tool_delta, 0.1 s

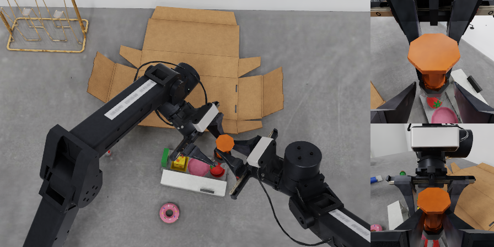R 93 702 300, -77 31 56, 59 -1 81, 22. L 84 744 305, 68 55 -49, -59 2 -80, 53. Camera 853, 1 89 45, 100 -1 0

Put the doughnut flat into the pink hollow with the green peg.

R500500500500500500478 L500500487500500500501
